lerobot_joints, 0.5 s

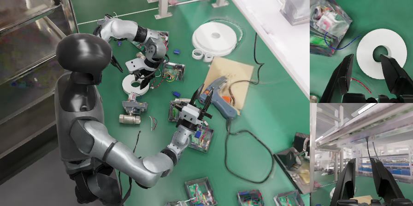R joints -76 -58 87 8 87 -69 6, 375 -81 264, 60 54 59, 69 -73 -4, 23. L joints -119 56 -137 26 -38 -72 -79, 214 165 61, -45 -2 -89, -14 99 4, 43. Camera 74 -572 972, 15 56 -82, 96 -27 0
{"right_j1.pos": -76.1, "right_j2.pos": -58.4, "right_j3.pos": 87.3, "right_j4.pos": 7.7, "right_j5.pos": 87.1, "right_j6.pos": -69.2, "right_j7.pos": 6.3, "right_grip.pos": 28, "left_j1.pos": -119.1, "left_j2.pos": 55.8, "left_j3.pos": -136.8, "left_j4.pos": 26.2, "left_j5.pos": -38.3, "left_j6.pos": -71.8, "left_j7.pos": -78.9, "left_grip.pos": 52}

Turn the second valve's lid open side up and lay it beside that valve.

{"right_j1.pos": -76.1, "right_j2.pos": -58.4, "right_j3.pos": 87.3, "right_j4.pos": 7.7, "right_j5.pos": 87.1, "right_j6.pos": -69.2, "right_j7.pos": 6.3, "right_grip.pos": 28, "left_j1.pos": -134.1, "left_j2.pos": 70.6, "left_j3.pos": -135.8, "left_j4.pos": -2.9, "left_j5.pos": -25.9, "left_j6.pos": -35.4, "left_j7.pos": -73.8, "left_grip.pos": 51}
